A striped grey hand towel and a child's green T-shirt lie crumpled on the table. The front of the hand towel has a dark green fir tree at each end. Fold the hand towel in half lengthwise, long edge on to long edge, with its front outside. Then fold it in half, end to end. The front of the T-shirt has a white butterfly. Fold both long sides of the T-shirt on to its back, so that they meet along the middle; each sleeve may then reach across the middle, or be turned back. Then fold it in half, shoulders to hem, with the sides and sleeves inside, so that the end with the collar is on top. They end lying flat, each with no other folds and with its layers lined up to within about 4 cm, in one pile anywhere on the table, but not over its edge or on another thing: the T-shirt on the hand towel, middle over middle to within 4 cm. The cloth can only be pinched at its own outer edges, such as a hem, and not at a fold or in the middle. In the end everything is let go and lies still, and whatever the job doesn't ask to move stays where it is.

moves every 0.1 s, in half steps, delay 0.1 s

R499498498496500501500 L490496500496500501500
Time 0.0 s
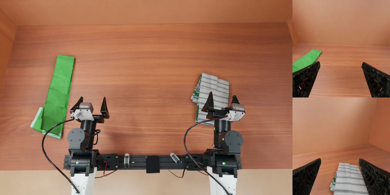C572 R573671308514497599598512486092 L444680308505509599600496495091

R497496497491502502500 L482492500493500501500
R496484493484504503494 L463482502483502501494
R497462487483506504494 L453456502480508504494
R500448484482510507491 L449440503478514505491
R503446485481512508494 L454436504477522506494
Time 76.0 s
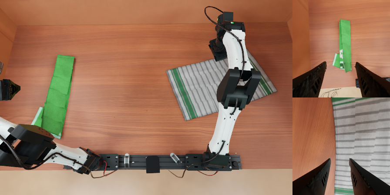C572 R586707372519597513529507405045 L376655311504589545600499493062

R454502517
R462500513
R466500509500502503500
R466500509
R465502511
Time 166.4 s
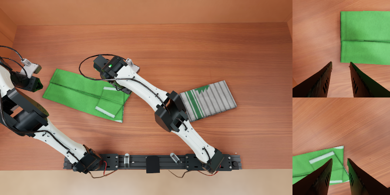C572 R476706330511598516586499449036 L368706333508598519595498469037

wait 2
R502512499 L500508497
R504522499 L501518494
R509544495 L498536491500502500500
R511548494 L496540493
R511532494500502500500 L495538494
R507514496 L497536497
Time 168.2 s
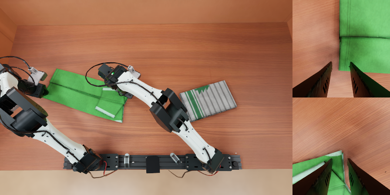C572 R477722331512598517586499449036 L368720330507598519596498471037

R508508488 L498516501
R508508488 L498516501
R508508488 L498516501
R508508488 L498512501
R507508489 L500506503
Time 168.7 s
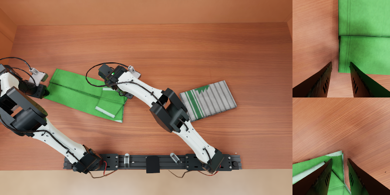C572 R477722330512598517586499448036 L368722330508598518595498470037

R507508489 L500504503
R507508489 L498504501
R507508489 L500504500
R505506491 L500504500
R505506491496500498464 L498504501500500500463
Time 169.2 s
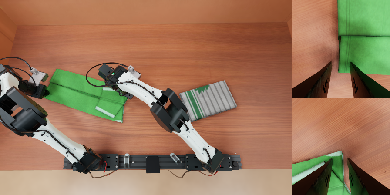C572 R477722330512598517586499448036 L368722330508598519595498469037

R505506491497500500464 L500504500500500500463
R505512491496500498486 L503506497497500500486
R504508492497500500489 L504504499497500500489
R502508493497500500489 L504504499497500500489
R502508493497500500489 L504504499497500500489
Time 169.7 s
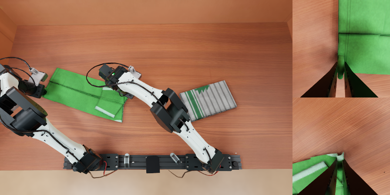C572 R478722330512598518586499448012 L368722331508598519595499469012

R502506493 L503504497
R502506493 L502504496
R502506493 L502504496
R502506493 L503504497
R502506493 L503504497
R502506493 L503504497
R502506493 L503504497
R502506493 L502504496
R501494494 L506490495
R497480497502498499490 L511478494
R490448503510496500490 L519446495496498498490
R485414510519494498490 L529412492
R482374520527490501490 L537370501500496503490
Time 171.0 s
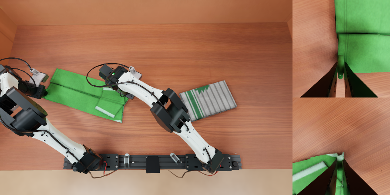C572 R479720329516597517586495449012 L371721327514598513595491469012

R483344527534488503490 L539332512508496509490
R488370526528490506490 L520346528516496516490
R506354529526490510490 L527342527520494518490
R530344524522490508490 L545344514516492513490
R559338524519488508490 L570338507515492511490
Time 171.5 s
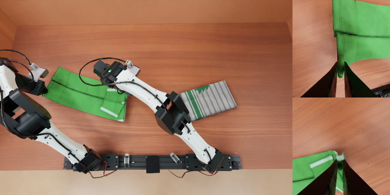C572 R480704330518595525588496453011 L381703325516598507595487471012

R544364528519490510490 L547364516520492515490
R567374528516492507490 L554368512519490513490
R579408518510490500490 L564392502515488511490
R588422513507490499490 L575398500515488511490
R590422514508488501490 L581402495516488510490
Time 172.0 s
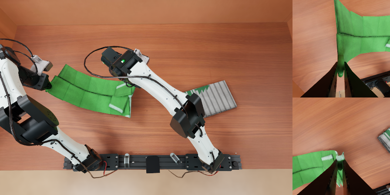C572 R493687333514595529590500456011 L394687326512599511596491472012

R560432513508490504490 L558426489511488507490
R559440511508488504490 L558440486509488505490
R564450509507488505490 L570448484507488505490
R580448509507488505490 L586442481509488505490
R564446509508490506490 L568442485511488507490
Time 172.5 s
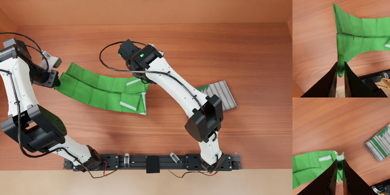C572 R507682335514594530591500459011 L408681325511599511597492475012

R563444508508488506490 L566444482512486505490
R565452506507486505490 L572450480509486505490
R577454509507486505490 L585450477508486504490
R556456508507488505490 L560452482511488504490
R556456506507488505490 L559456480511486504490
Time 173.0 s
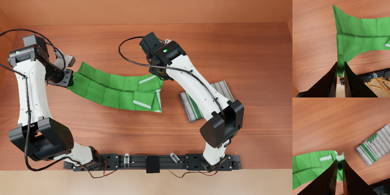C572 R521678336512594530592500461011 L423676324510599512597493478012

R561462505507486505490 L568460478508486504490
R570462507507488505490 L576460476508486504490
R576460507508486504490 L581460475511484504490
R576464507509486505490 L579464474511482504490
R566468505508486504490 L571466476510484502490
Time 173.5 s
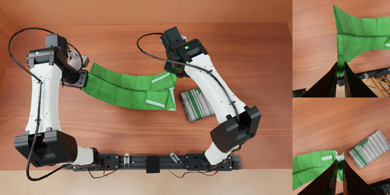C572 R536677338510595530593501464011 L439675321508599511598494481012

R569468505508484504490 L569468477510482502490
R570468507508484504490 L572470477510482502490
R565468506508484504490 L568468478511482501490
R565468506508484504490 L568468478513482500490
R568470507508482504490 L569468477513482500490
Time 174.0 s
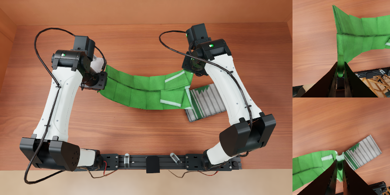C572 R551676339508595530595502467011 L455675318507599511599495484012

R565470506510484502490 L566468479513482500490
R565468506510484502490 L566468482513482500490
R566468505510482502490 L568466485514480499490
R569468508510484502490 L569466487513482497490
R572468508511482501490 L573464492513480494490
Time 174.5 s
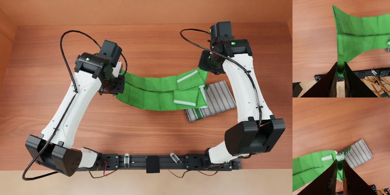C572 R567676340506596529596503471011 L471675314505599510599496488012

R570466510513482503490 L579464495513480494490
R573466513513482503490 L583464494514480491490
R548466515511484501490 L557464500514482491490
R546466519513482500490 L557462500514482491490
R555468522511482501490 L568462501514484491490
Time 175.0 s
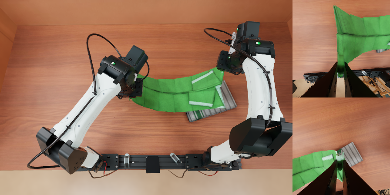C572 R580675340504595530597503475011 L486675311505599511600495494012

R575474522511484501490 L584462495512486490490
R558476520508486501490 L563464498512486490490
R554476518508484501490 L561464496512484490490
R559474521510484500490 L569462495512484490490
R575476522510484500490 L583464494511484488490
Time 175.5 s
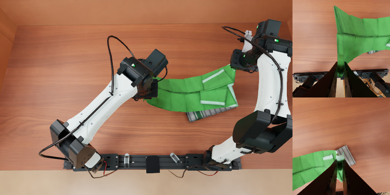C572 R594675342502595531598505479011 L501674310507599512600493497012

R558476517510486500490 L561466496510486490490
R556480518510484500490 L561468496511486488490
R559480519510484500490 L569466495513486487490
R573484520510484500490 L583468491510486487490
R558484517507486499490 L563470495510486487490
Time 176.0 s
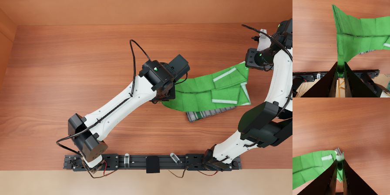C572 R609676343501595531598505482011 L517675307509599513600491501012

R558486517510486500490 L561474496510486487490
R562486519510486500490 L569472495511486485490
R575490519510486500490 L586474494512486483490
R558490517510486500490 L567474497510488487490
R552502517512486498490 L563482498510488487490
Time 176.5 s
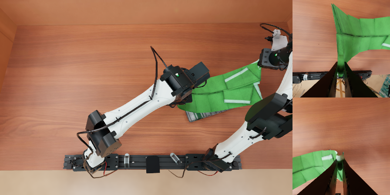C572 R622679344499595530599506486012 L531679305511598514599488506012

R554508518512486498490 L566490498511488485490
R565514519512486498490 L574498496510488484490
R565530519510488497490 L567512494508490488490
R559540519510488497490 L560522497508490488490
R551546518510488497490 L556526498510490490490
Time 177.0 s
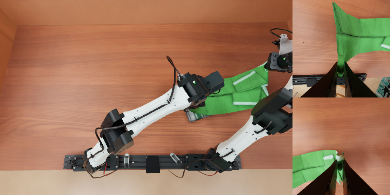C572 R633687345498595531599506490012 L544687304514598516598484509012

R531530513508490501490 L534510498506490492490
R525542508503492503490 L519524495505492496490
R523556509503494503490 L516536497507492496490
R530570511501494504490 L513550494506494498490
R528582506495496507490 L502560490504496502490
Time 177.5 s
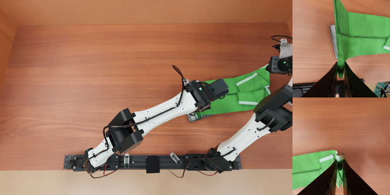C572 R640698347498595531600505492012 L551698303517597518597481512012

R527580504492498506490 L495560491504496502490
R526564510495500504490 L491550495505496503490
R526530512 L493526495506498501490
R530516514502500496490 L495516497506498501490
R530510514501500494490 L495512497506498498490
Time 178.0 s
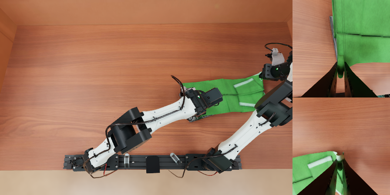C572 R642714346492597524599511491012 L549712302513597518598484512012

R527516511499500496490 L496512498506498498490
R522518505499502498490 L495508497
R521514506499502498490 L499500498506498498490
R519504508 L499496498506498498490
R519502508500502497490 L499496498506500498490
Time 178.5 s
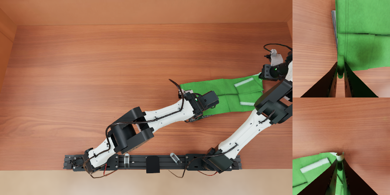C572 R644719347492597521599510490012 L548717302513597520598484512012

R518502506 L496500495
R518506506500502497490 L495504491
R518506506 L494504489
R518500506 L494500489
R515494506 L495496488
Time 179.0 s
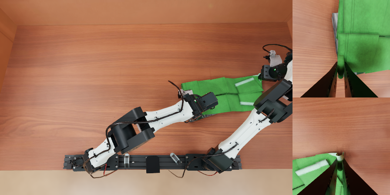C572 R645722347493598519599509490012 L548718304513596523598484512012

R514490504 L497494487
R514490504 L497494487
R512490505 L497494487
R511490504 L497494487
R511490504 L497494487
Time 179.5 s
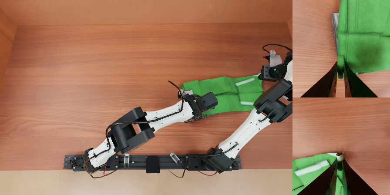C572 R645721348493598520599509490012 L547718304513596523598484512012

R508494504 L497494487
R504498502 L497494487
L497494487
L497494487
L497494487
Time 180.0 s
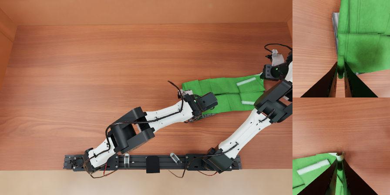C572 R647721348494598521599508489012 L547719303513596523598484512012

L497494487
L498494488
L498494488
L498494488
L498494488
L498494488
L498494488
L498494488
L498494488
L498494488
R498496501 L497490487497500500514
R498494501 L497486487497500500512
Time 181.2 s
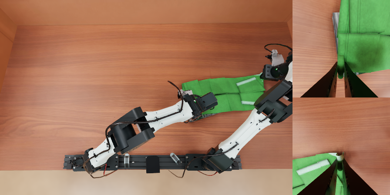C572 R647721348494598521599508489012 L547719303513596523598484512013

R496474501502500493490 L497466487497500500524
R494454499504500486490 L499446486497500497515
R486416496507498476490 L503410487501500492512
R485370497512498464490 L507376489504500486505
R480330504517498455490 L498346488511502475512
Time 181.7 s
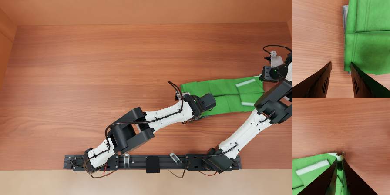C572 R646717346498598521599504489012 L541718299504598517599494513041

R481362505513498466490 L513358497514502470510
R474374500510498466490 L491360489514504470505
R464388491508498465490 L453386471512506474513
R449374485508498462490 L423392457513510471513
R444364492512498461490 L426388460515510467520
